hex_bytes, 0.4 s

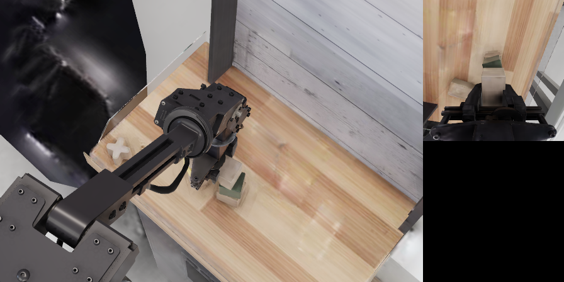R 6 797 320, 1 100 0, -51 0 -86, 28. Camera 877, 0 92 40, 100 0 0

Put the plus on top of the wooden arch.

7FF7F87E780C8018003AB
